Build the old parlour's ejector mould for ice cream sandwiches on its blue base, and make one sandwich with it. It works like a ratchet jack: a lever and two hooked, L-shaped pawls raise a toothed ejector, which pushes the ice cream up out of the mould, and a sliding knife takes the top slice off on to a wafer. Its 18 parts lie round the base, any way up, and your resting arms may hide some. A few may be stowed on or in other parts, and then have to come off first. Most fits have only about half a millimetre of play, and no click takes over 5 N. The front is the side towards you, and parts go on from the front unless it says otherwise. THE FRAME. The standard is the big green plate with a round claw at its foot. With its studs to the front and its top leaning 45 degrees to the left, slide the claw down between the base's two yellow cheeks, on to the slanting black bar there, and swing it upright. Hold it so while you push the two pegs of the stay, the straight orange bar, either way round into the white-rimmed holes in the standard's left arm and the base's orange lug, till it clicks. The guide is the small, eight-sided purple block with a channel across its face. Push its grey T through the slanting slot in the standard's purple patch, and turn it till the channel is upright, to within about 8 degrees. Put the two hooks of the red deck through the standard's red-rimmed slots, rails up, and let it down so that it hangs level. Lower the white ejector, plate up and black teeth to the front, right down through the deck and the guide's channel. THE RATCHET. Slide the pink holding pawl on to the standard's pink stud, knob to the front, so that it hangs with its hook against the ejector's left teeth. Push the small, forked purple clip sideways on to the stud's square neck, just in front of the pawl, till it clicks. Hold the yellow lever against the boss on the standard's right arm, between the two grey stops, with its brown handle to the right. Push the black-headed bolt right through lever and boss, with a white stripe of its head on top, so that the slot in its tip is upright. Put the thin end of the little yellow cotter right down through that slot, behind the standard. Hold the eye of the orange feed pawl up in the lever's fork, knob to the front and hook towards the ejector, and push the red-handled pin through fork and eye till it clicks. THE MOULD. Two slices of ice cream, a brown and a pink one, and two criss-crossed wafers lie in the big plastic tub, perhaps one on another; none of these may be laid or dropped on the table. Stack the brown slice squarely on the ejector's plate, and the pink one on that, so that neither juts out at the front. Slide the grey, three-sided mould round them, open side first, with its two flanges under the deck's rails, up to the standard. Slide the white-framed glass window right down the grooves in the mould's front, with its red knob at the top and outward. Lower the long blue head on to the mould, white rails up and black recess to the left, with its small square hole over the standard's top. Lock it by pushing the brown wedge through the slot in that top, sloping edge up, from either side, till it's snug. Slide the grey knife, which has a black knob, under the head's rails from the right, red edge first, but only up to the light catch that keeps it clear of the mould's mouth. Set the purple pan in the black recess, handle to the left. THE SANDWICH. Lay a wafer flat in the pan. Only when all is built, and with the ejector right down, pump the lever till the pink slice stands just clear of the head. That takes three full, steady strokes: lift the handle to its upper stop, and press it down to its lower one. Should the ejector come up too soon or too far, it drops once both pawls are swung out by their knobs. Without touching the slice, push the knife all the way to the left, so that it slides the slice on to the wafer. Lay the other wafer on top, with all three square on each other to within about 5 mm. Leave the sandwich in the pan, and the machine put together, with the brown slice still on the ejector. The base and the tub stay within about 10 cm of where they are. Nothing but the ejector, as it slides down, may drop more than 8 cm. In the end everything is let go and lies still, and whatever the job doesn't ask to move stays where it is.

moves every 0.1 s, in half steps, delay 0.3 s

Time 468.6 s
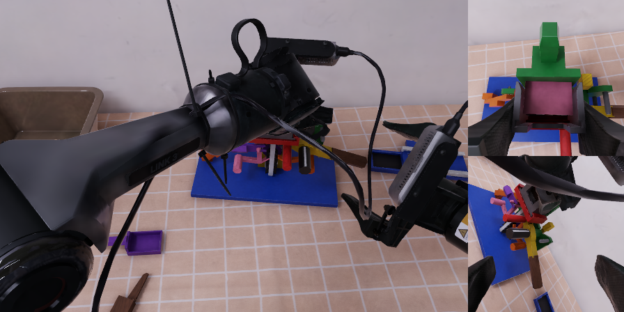C547 R542594340453527584545425549100 L514598366506575566599501489056

hold
hold
hold
hold
L500500500
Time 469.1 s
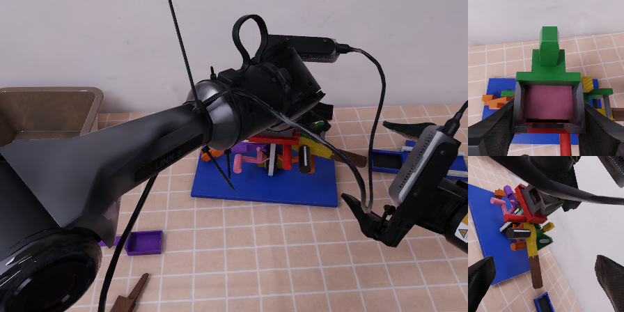C547 R542594340453527584545425549100 L514598367506575565599502490056

L501502499
L501502499500500500514
L500500500500500500506
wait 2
L497504497
L497504497
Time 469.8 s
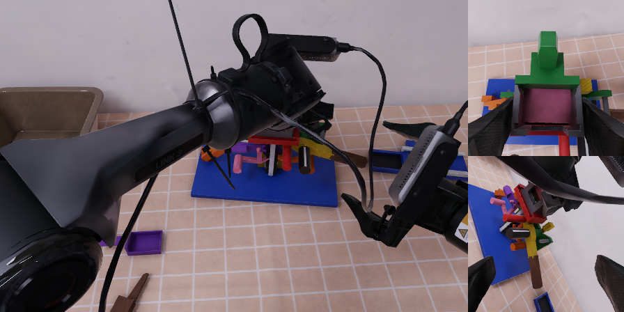C547 R542594340453527584545425549100 L514598367506575566599501490063

L497504497
L497504497
L499504499
L499498493
L497490489
L492472472
L489452458
L473446456497496500500
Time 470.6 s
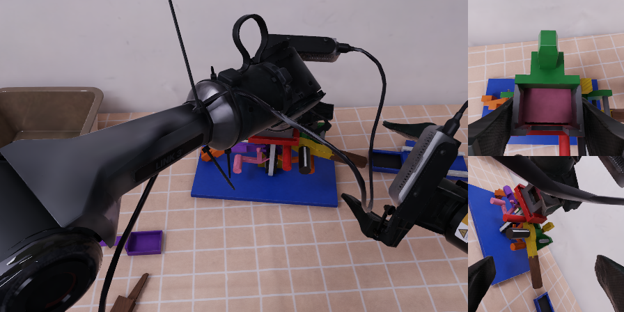C547 R542594340453527584545425549100 L514598367506575565599501490062

L461452460494492500500
L444470471493488501500
L428484481490486501500
L422490487489484500500
L422492487489484500500
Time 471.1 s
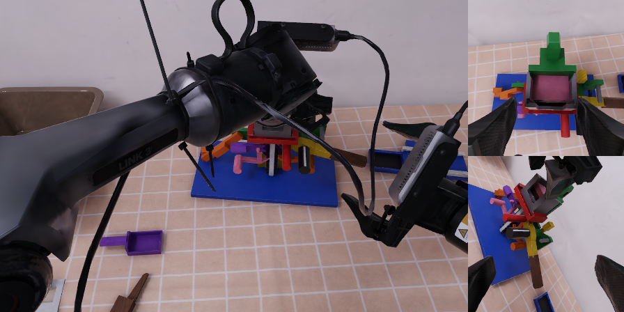C547 R542594340453527584545425549100 L510590360506575565600501490062

L418498483487484499467
L414502481484484498466
L397516478479478498481
L383526475476474498500
L366540467470468498500
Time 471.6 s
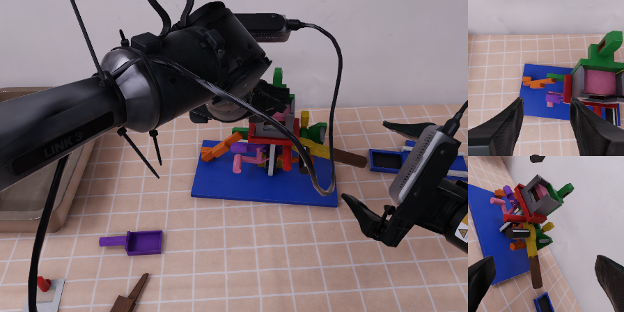C547 R542594340453527584545425549100 L495588358500579561600500500039

L357550458466466497500
L356554443463462494500
L358554433463460491500
L372550421463462488500
L383546416463462486500
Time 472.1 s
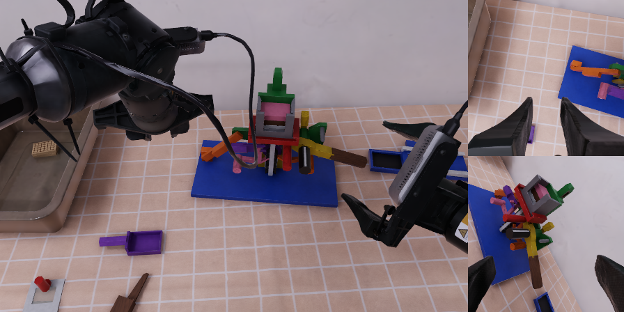C547 R542594340453526584545425549100 L469594353490589545598501520029

L406538416468466484500
L424532420473468484500
L444526426476474484500
L454524430479476484500
L461522432480478486500
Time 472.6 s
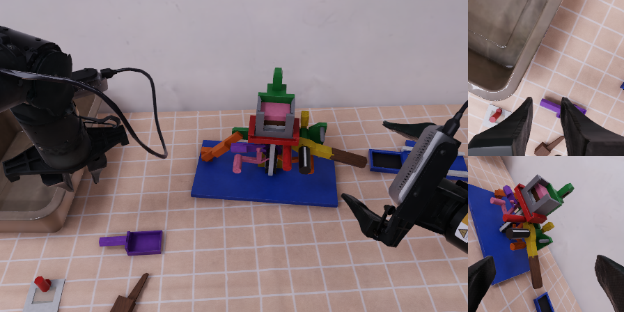C547 R542594340453526584545425549100 L443604338488597521589501546029

L466522432480476486500
L469526435477474483500
L471530436477472480500
L472538438473470476500
L475544440470466473500
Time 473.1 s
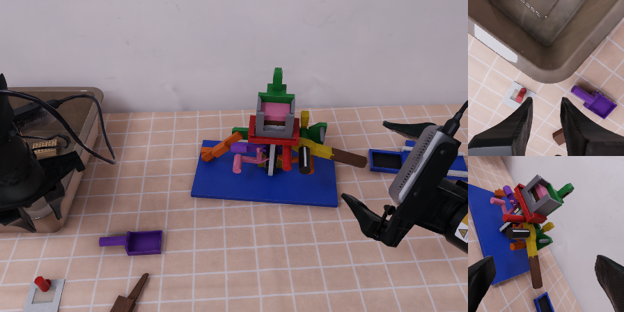C547 R542594340453526584545425549100 L433608326495600508579499561029

L486530457477476480500
L499518473485488487500
L506508486492498494500
L507504490493500496500
L507504490493500496500
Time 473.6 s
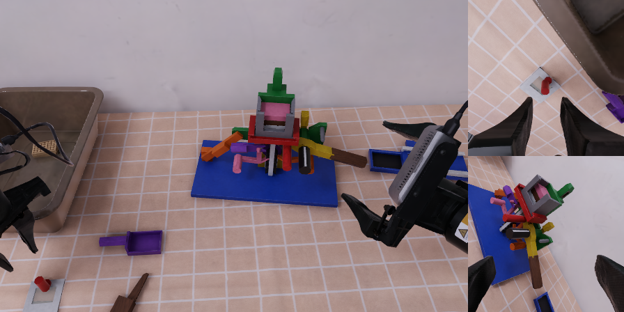C547 R542594340453526584545425549100 L426615317507600495565499576029

L507504490493500496500
L506502492
L504502496
hold
hold
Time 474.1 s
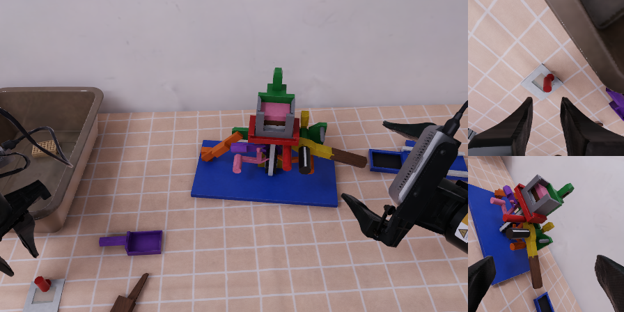C547 R542594340453526584545425549100 L427615315509599492565500576029

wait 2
L501516499
L501532499
L504542499503498500500
L503542503
L504534504
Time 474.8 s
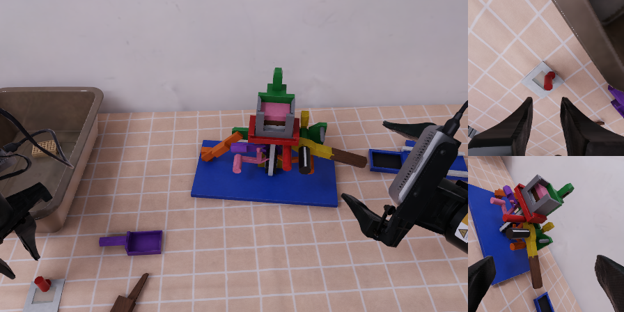C547 R542594340453526584545425549100 L427616314510599490565501576029

L504528504
L504520504
L504518504
L504518504
L504520504
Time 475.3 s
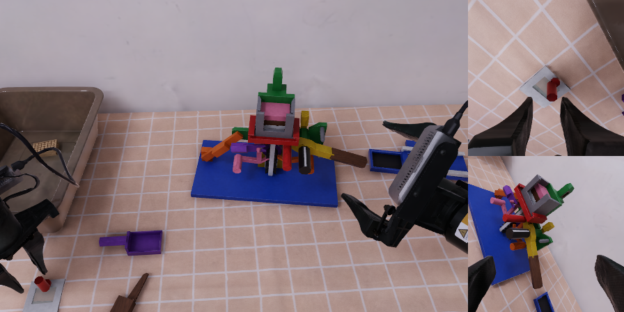C547 R542594340453526584545425549100 L427623313511599490564501577028

L504520501
L504516501
L504510504
L504506504
L503504506
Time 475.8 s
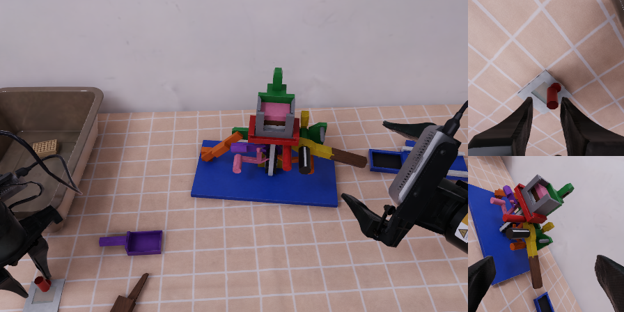C547 R542594340453526584545425549100 L427627313511599490564501577028

L503504506
L503504503501502501478
L503502503501502501478
L501502501501500501491
hold
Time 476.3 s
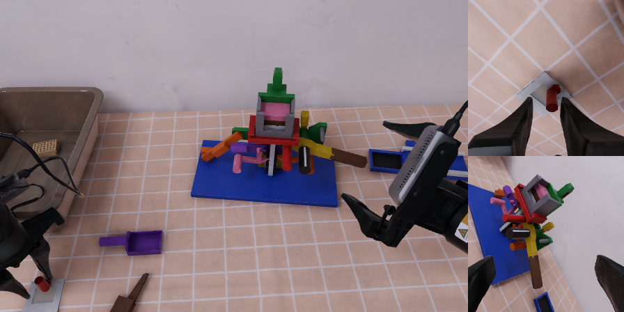C547 R542594340453526584545425549100 L428627313511599490564501577022

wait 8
L500490500
L500478500
L506456506503502500490
L507434513506504500490
L522432526511508497490
L535442536517512497490
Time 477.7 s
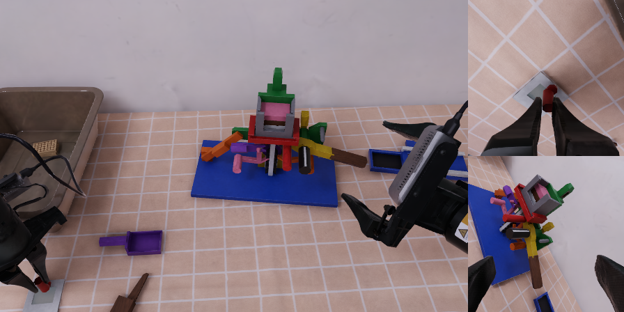C547 R542594340453526584545425549100 L428627314510599491565500576011

L549458547524516496490
L562468554527520493490
L569472561531520492490
L572472567534522492490
L575468564535520490490
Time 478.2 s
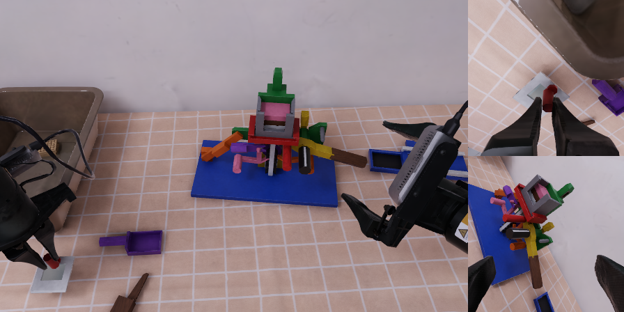C547 R542594340453526584545425549100 L435618319511599499570493571011

L577464561535520490490
L583462558535520490490
L586458556535520490490
L592452553537520489490
L599446552540522486490
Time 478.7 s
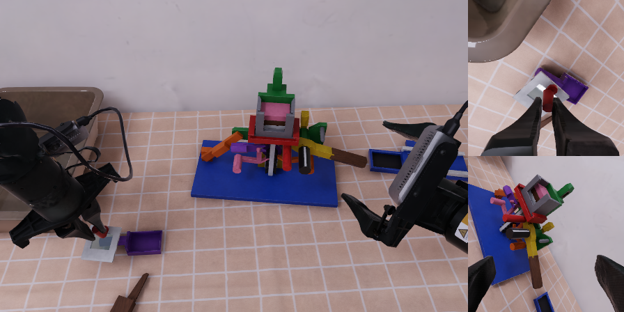C547 R542594340453526584545425549100 L450616329518597516579476556011

L613438549543522483490
L623430547545524483490
L634418539548524480490
L641412532551524478490
L643404528551520475490
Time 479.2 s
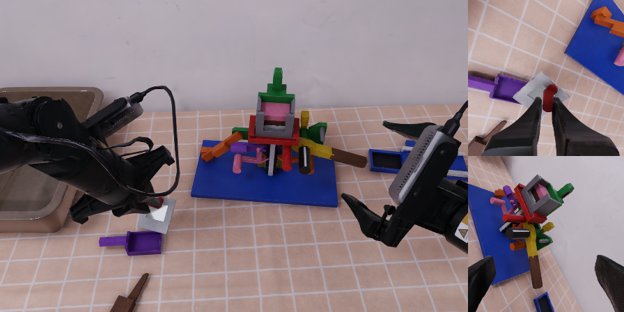C547 R542594340453526584545425549100 L471611337529590533584460536011

L641400523552518473490
L631396525554510472490
L623396525555504471490
L607402526553496471490
L595404525550492471490
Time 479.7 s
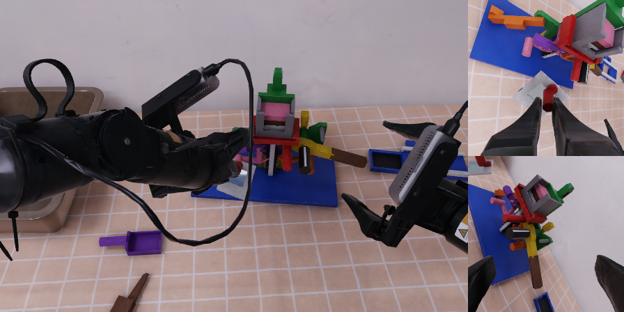C547 R542594340453526584545425549100 L500598341548571552581441506011

L563416533548480475490
L538424541547472479490
L501440555545460483490
L477450562544452488490
L457464559542448492490
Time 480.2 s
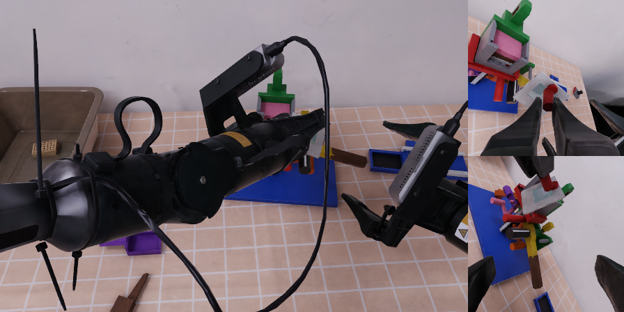C547 R542594340453526584545425549100 L521584344556541572570430486011

L447472549538448496490
L453488532530458496490
L463500522523468497490
L479496513514482497490
L490490510509492497490
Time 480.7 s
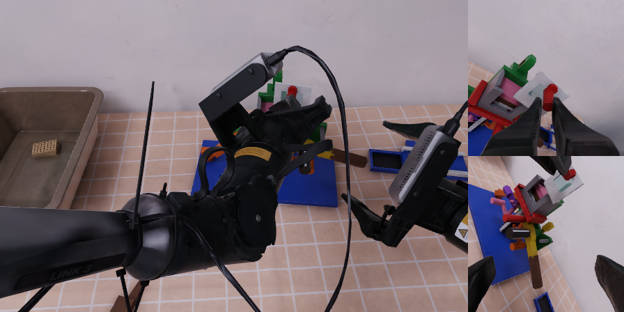C547 R542594340453526584545425549100 L516581354530516594571431489011

L496490507504498496490
L497486506
L497486506
L499486504
L500488503
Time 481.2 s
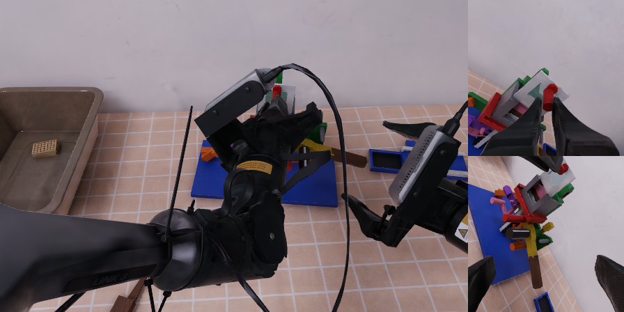C547 R542594340453526584545425549100 L512582356521510597572432491011

L500490503
L500490503
L500492503
L499494504
L497494503
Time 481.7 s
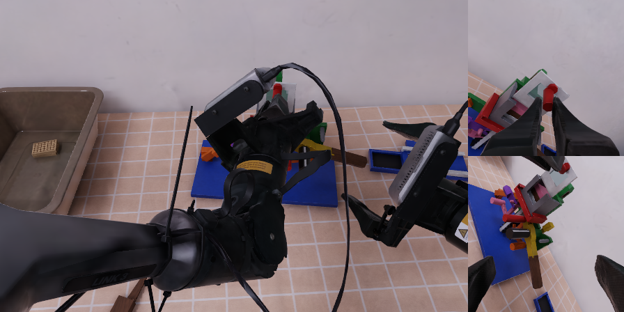C547 R542594340453526584545425549100 L513582356521509597572431490011

L499496501
hold
hold
hold
hold
L500500497
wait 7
L500504497
L500504497
L500506497
L500508494
L501506496
L501506496
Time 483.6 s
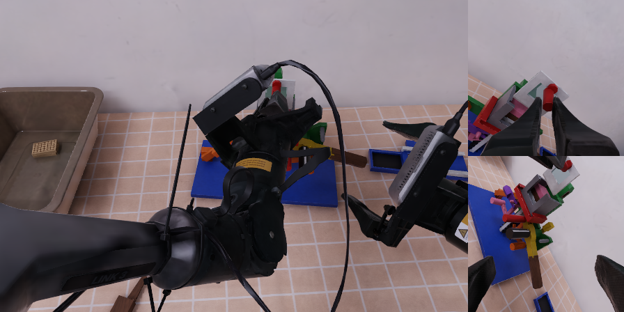C547 R542594340453526584545425549100 L512581356521507598571431490011

L501504499
L501504499
L501504499
L501504499
L501504499
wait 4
L499504501
L499506501
L499508501
L500508500
L501508501
L501508501
L501508501
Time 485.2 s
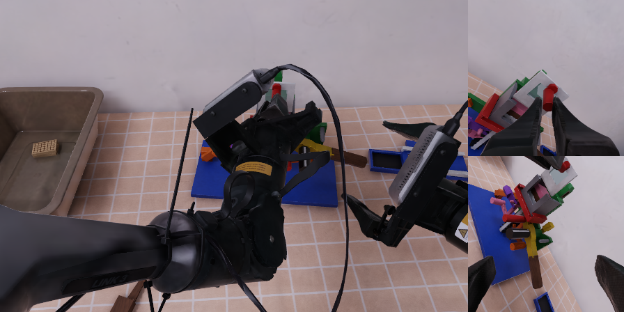C547 R542594340453526584545425549100 L512581355521508597571430490011

L501508501
L501510501
L501512501
L503510500
L501510501
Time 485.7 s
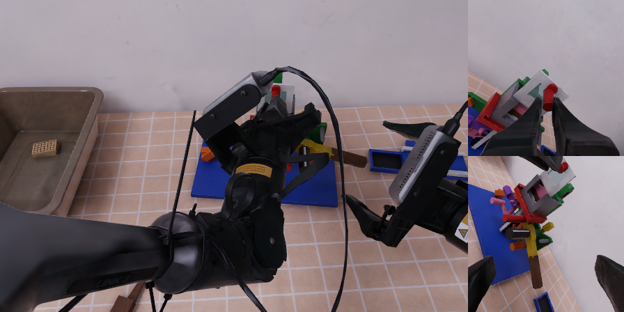C547 R542594340453526584545425549100 L512582355521507598571430490011

L501510501
L501508501
L501508501
L500506500
hold
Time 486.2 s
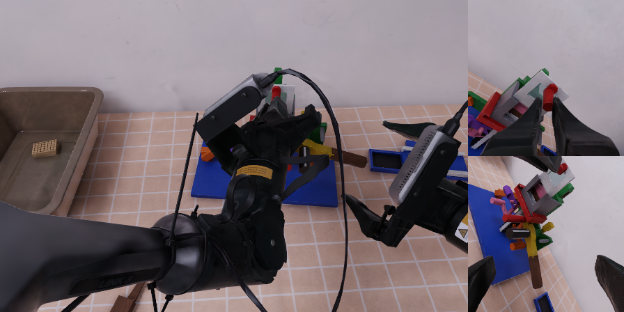C547 R542594340453526584545425549100 L512583355521507598571430490011

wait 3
L501504501
L501510501
L503514500
L501516501
L501510501
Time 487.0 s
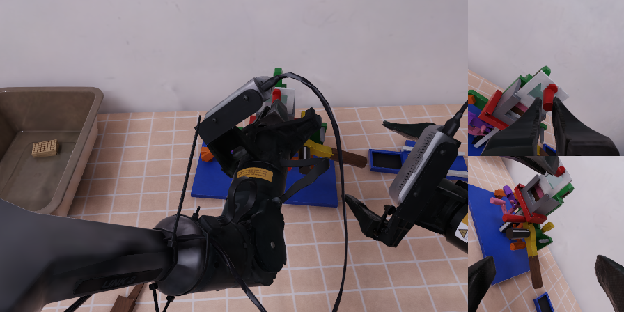C547 R542594340453526584545425549100 L513584355521508597571431490011

L500510500
L500512500
L500510500
L501510501
L501510501
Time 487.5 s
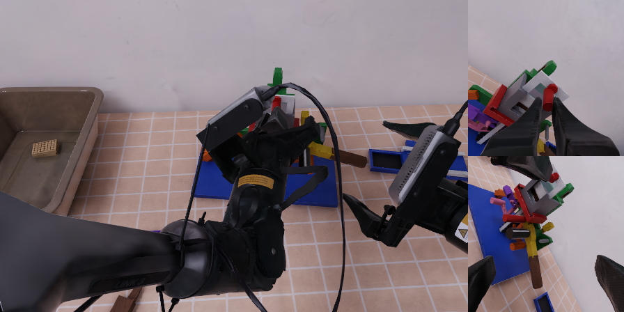C547 R542594340453526584545425549100 L513587355521508597572431491011

L501508501
L501510501
L501514501
L500512500
L500512500
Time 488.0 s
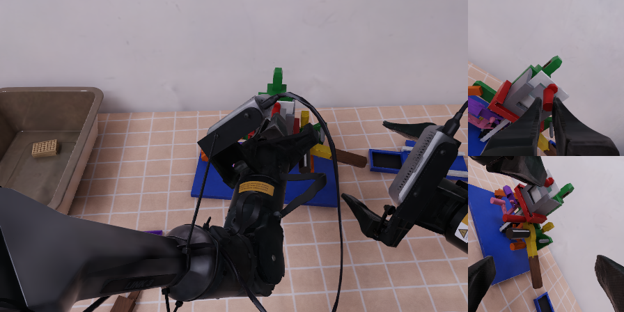C547 R542594340453526584545425549100 L513590356521508597572431491011

L501512501
L501510501
L501512501
L501514501
L501512501
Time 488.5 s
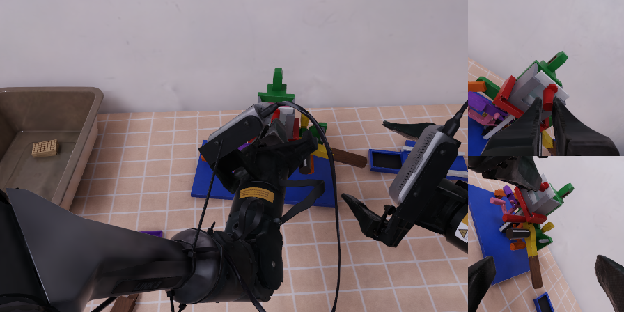C547 R542594340453526584545425549100 L513593356521508597571431491011

L503508500
L501504499
hold
hold
hold
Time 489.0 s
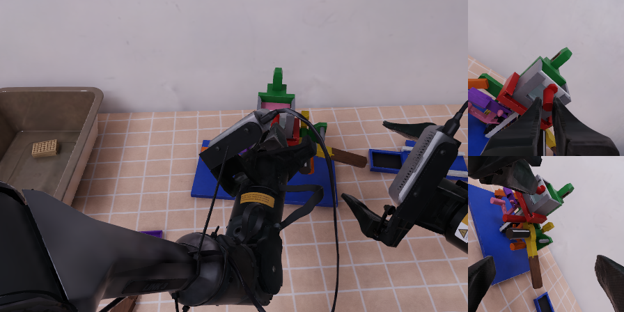C547 R542594340453526584545425549100 L513595356521507598571431490011

L501504501
L500504503
L500506503
L501506504
L501504504
L501504504
L500504503
L500504503
L500504503
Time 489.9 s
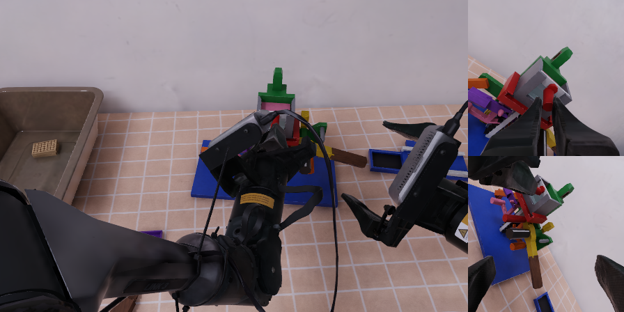C547 R542594340453526584545425549100 L513595356521507598571431490011

L500504503
L500504503
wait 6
R514504526491508503460 L500498500
R529508550486518506460 L500494500501500499490
R559516594470538515474 L500494500501500499514
R586528624457554522493 L500496500501500499507
R604536634449564534500 L500494500
R611540627446568539500 L500486500
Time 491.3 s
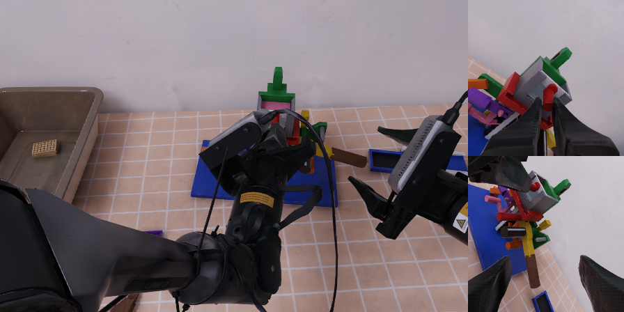C547 R544594344457529585549428549064 L513595356521507598571431489012

R607542608447568544500 L497482494
R604542594447568546500 L496482487
R594542578449568551500 L495482458503500500500
R589542567449566553500 L495480429500504503500
R575556547446562551500 L508480400496516513500
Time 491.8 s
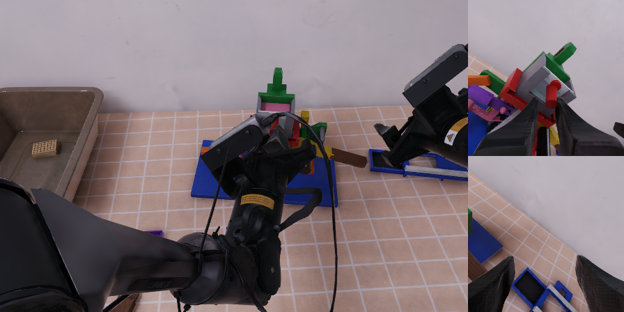C547 R563599369485551585582458539060 L513597356522508597572431490018

R563566533442558546500 L520478384493528521500
R557586509433556538500 L533478372491542534500
R554600489425552529500 L542484363488554542500
R538574482445534518500 L538472364493558541540
R524544482467518507500 L530458369498558535540
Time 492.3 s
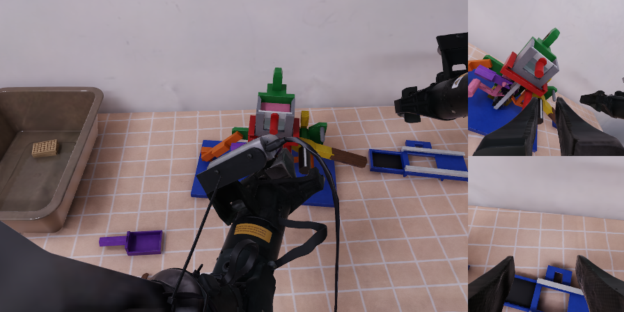C547 R578608382499576565600497505060 L515594340531515594575436485018

R513516490489506500500 L516466414503540520540
R509504497 L507480456504520510540
R508502500 L502492482504508504535
R508504500 L497494491503502503518
R507502501 L497492494503502500505
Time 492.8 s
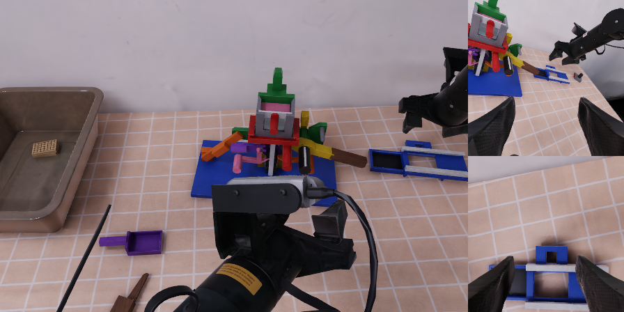C547 R583619380500591542599506486060 L521589317556529577578452461074

R506502500 L499492493
R504504499 L497494494
R504502499 L500494497
L500494500
L500496500
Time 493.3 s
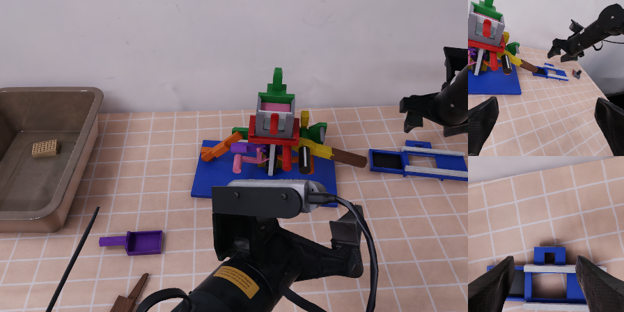C547 R583619380501591541599505486060 L521589316557529577578453459100

hold
hold
hold
hold
hold
hold
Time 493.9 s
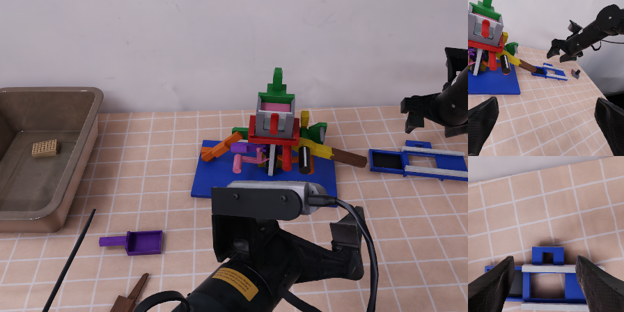C547 R584619380501591541599505485060 L521588316558529576578453458100

R500516503487500501500
R500532506476500501500
R499542504472500503500
R499542501475500503500
R499534499479500501500
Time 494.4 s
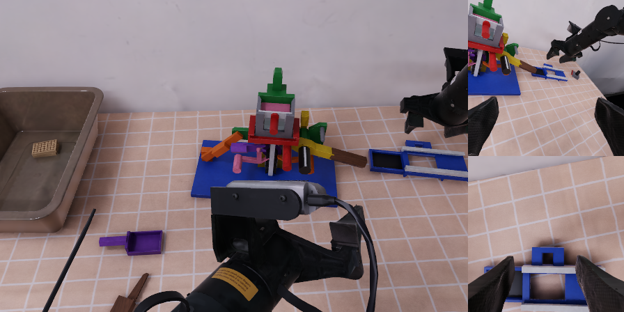C547 R584620381501592538599505485060 L521588316558528577578453458100

R497526500484498501500
R497516500490498501500
R496512501493498501500
R497512503493500501500
R497514503493500501500
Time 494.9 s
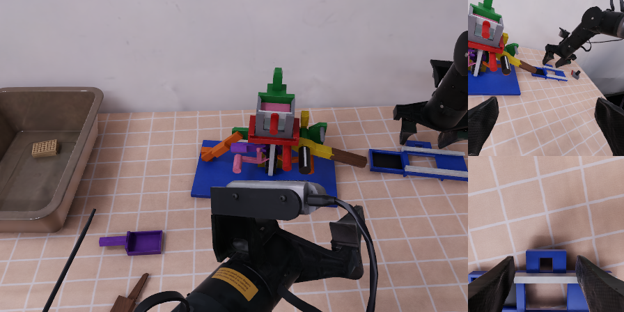C547 R584628381501597523599503484060 L521588316558528577578453458100

R496516501493500501500
R497512500
R497506500
hold
R496498501
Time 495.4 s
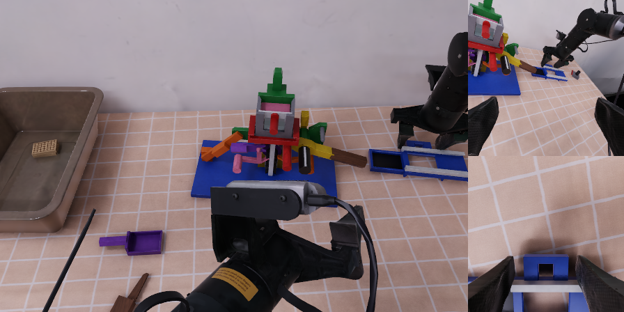C547 R584631381501598518599502484060 L521588316558528577578453458100

R496498501
R496498501499498501474
R497498500499498501474
R497500500499498501486
R497500500501500501491
